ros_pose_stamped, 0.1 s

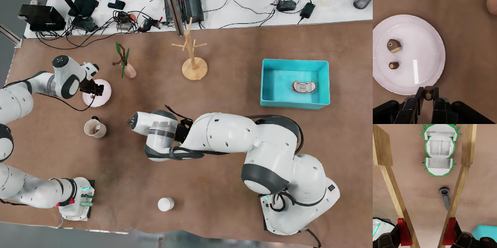R 267 -135 169, -1 -59 -81, 100 5 -5, 73. L 530 437 112, 2 3 -100, 6 -100 -3, 19. Camera 31 -244 1247, 27 15 -95, 4 -99 -14
right_pose: {position: {x: 0.2671, y: -0.1350, z: 0.1687}, orientation: {x: 0.648, y: 0.695, z: -0.232, w: 0.209}}
right_gripper: {position: 0.0732}
left_pose: {position: {x: 0.5303, y: 0.4367, z: 0.1121}, orientation: {x: -0.999, y: -0.028, z: -0.010, w: 0.015}}
left_gripper: {position: 0.0191}

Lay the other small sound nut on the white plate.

right_pose: {position: {x: 0.2780, y: -0.1312, z: 0.1578}, orientation: {x: 0.661, y: 0.685, z: -0.216, w: 0.217}}
left_pose: {position: {x: 0.5492, y: 0.4548, z: 0.0849}, orientation: {x: -1.000, y: -0.020, z: -0.003, w: 0.001}}
left_gripper: {position: 0.0000}
